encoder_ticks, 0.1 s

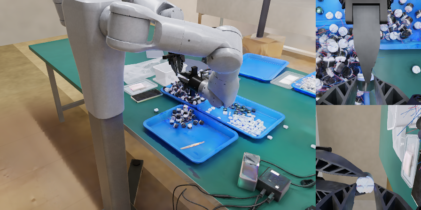R joints -14 -53 -45 -72 138 29 67, 383 -16 161, 0 100 0, 0 0 -100, 18. L joints -10 -60 24 -98 -60 47 -36, 385 3 168, 0 -27 -96, -100 -1 0, 18. Camera -391 -798 651, 55 66 -51, 77 -63 0
1888,1449,1537,1229,3622,2373,2813,18,1937,1364,2320,933,1370,2584,1640,18

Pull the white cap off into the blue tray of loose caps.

1888,1452,1535,1232,3617,2377,2819,0,1933,1371,2325,929,1370,2581,1638,0
